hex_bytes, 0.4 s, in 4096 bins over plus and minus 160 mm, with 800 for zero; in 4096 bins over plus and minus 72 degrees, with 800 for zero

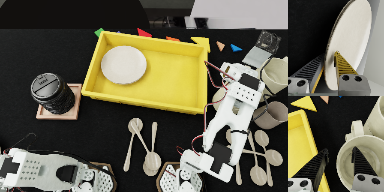R 255 400 254, 32 72 62, 88 2 -47, 25. L -395 531 43, -85 52 10, -52 -85 5, 7. Camera 559, 3 91 42, 100 -3 0

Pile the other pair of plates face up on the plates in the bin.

800800800800800800C918048D77BA800800800FFF
